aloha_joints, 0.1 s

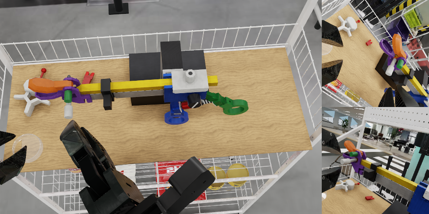R joints -37 -14 90 -107 -92 -55 -46, 469 153 221, 86 44 -24, -7 -37 -93, 25. L joints -6 86 -29 -121 57 21 -7, 475 274 162, 62 -46 -63, -70 -69 -19, 25. Camera 239 38 774, 43 -3 -90, -8 -100 0
[-0.100, 1.496, -0.500, -2.114, 1.003, 0.364, -0.129, 0.27, -0.641, -0.238, 1.568, -1.868, -1.613, -0.966, -0.795, 0.27]

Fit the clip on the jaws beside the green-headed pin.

[-0.131, 1.456, -0.476, -2.098, 1.159, 0.482, -0.092, 0.28, -0.641, -0.238, 1.568, -1.868, -1.613, -0.966, -0.795, 0.28]
